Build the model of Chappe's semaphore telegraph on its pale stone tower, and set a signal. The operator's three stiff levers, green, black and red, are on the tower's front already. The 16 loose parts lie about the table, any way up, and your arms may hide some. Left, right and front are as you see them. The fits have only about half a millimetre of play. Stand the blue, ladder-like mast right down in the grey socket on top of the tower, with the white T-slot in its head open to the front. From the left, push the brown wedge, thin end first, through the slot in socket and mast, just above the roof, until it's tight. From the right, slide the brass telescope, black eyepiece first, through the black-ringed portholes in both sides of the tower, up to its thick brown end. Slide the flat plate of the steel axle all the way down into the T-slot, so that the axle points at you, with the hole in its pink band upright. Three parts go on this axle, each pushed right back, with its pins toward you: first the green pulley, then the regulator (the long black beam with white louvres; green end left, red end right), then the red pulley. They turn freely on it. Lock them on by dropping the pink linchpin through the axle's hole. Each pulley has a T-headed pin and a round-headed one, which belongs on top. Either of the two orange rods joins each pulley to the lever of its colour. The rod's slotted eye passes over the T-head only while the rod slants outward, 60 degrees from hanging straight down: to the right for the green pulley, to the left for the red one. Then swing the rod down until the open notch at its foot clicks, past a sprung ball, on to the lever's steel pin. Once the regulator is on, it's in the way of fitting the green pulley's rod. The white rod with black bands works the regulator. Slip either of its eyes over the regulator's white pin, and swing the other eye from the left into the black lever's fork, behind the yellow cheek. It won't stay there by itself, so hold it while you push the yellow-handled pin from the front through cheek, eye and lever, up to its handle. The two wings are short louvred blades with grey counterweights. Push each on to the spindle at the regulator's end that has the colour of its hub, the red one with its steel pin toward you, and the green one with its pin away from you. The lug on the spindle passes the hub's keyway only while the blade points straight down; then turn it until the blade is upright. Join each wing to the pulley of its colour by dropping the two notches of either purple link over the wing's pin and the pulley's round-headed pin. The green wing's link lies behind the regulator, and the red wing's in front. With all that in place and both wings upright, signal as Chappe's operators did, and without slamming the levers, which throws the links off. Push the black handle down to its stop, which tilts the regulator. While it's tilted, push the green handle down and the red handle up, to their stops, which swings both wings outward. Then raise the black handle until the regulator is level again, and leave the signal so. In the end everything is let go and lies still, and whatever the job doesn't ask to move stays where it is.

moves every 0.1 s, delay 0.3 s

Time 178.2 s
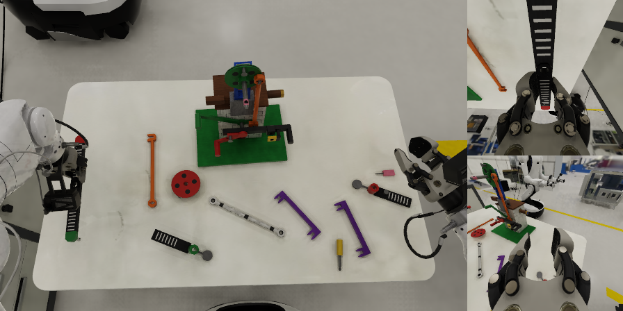C567 R586662321446502584584498554039e648615210 L402705321499600498401499489025e418599259

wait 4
R499500499503498500500 L501496500499499497490
R498500499505496499500 L502493500498498493490
R492502497509492499500 L510487501497496488490
R487502495513489499500 L518483498496495485490
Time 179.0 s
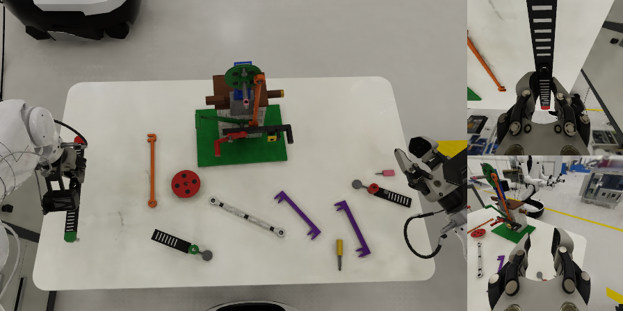C567 R585662321445501584583497555039e648616210 L402704321500600497401499488025e417599259

R480505493512490498500 L526481497497495484490
R477505492511491498500 L530482495497495485490
R479503493508492499500 L526485496498497488490
R479504493508493499500 L528486495498497490490
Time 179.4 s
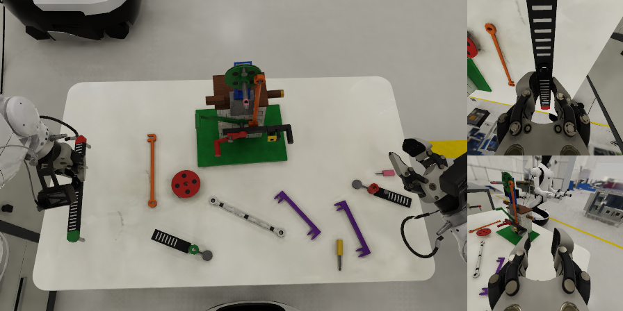C567 R581662319435490575576487564039e647619215 L406698320517598492403516482025e415601258

R475503491509493499500 L532486493497497489490
R471505490509492499500 L537484492497497488490
R483503494505495500500 L522491496498498493490
R481503493505495500500 L523491495498499493490
